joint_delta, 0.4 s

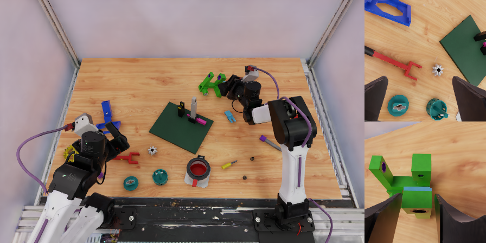R joints 12 127 65 49 -10 28, 550 -140 66, 90 37 -22, 23 -84 -49, 47. L joints -18 31 39 -45 -20 -41, 205 274 189, 82 8 -57, 34 -86 37, 88. Camera -172 22 954, 52 2 -86, 1 -100 -2

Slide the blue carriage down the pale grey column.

R486461454499480490501 L522556532520522539494
